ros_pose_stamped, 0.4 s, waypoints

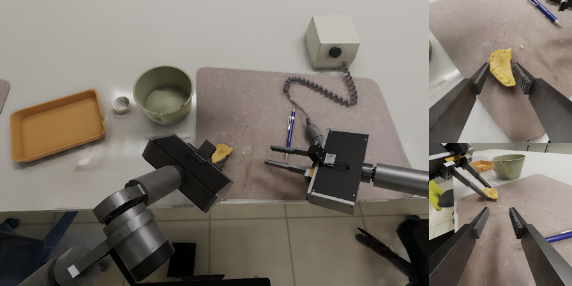R 458 -189 55, 40 80 -45, 88 -48 -8, 33. L 475 -62 26, 49 -45 -75, -68 -74 -1, 37. Camera 269 -41 555, 41 -3 -91, -4 -100 1
right_pose: {position: {x: 0.4583, y: -0.1886, z: 0.0551}, orientation: {x: -0.743, y: -0.418, z: -0.432, w: 0.295}}
right_gripper: {position: 0.0333}
left_pose: {position: {x: 0.4749, y: -0.0617, z: 0.0260}, orientation: {x: 0.871, y: -0.341, z: 0.331, w: 0.126}}
left_gripper: {position: 0.0367}

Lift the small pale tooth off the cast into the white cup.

right_pose: {position: {x: 0.4583, y: -0.1887, z: 0.0549}, orientation: {x: -0.743, y: -0.418, z: -0.432, w: 0.295}}
right_gripper: {position: 0.0328}
left_pose: {position: {x: 0.4784, y: -0.0549, z: 0.0251}, orientation: {x: 0.854, y: -0.381, z: 0.326, w: 0.139}}
left_gripper: {position: 0.0300}
